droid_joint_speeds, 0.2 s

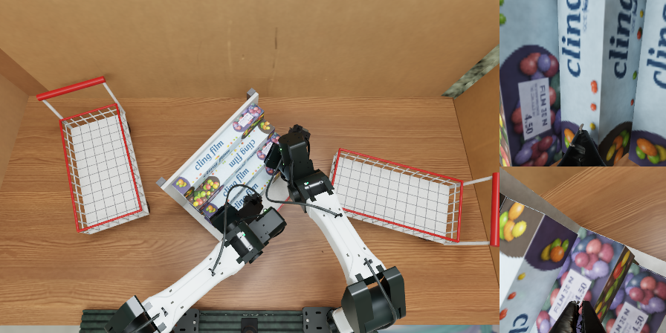R joints 21 104 82 -24 1 41, 470 -78 183, 66 23 -71, -18 -88 -44, 0. L joints -49 98 77 -65 -45 -3, 298 80 172, 58 42 -70, -47 -52 -71, 0. Camera 151 2 988, 32 0 -95, -1 -100 0

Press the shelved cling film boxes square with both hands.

[0.06, 0.28, 0.38, -0.10, 0.04, 0.04, 1.00, 0.26, -0.12, -0.13, 0.29, 0.04, 0.33, 1.00]
